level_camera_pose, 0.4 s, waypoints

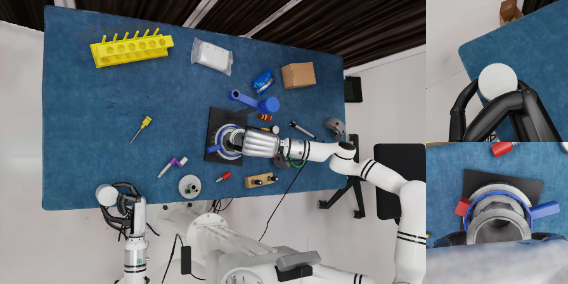R 494 851 65, 0 100 1, -100 0 -3, 81, tips -15 81 135, -27 149 148, -26 72 85, -38 80 64, -56 81 57. L 87 884 -99, -62 71 34, 49 0 87, 55, tips 27 89 121, 48 139 139, 41 79 83, 54 82 67, 68 86 54. Camera 967, 42 91 6, 91 -42 0
R624713266500600501400500497081t500500500i500500500m500500500r500500500l500500500 L522721225438571534549500587055t500500500i500500500m500500500r500500500l500500500

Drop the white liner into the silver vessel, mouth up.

R624713266500600501400500497036i500499500 L522714225438571535549500587010
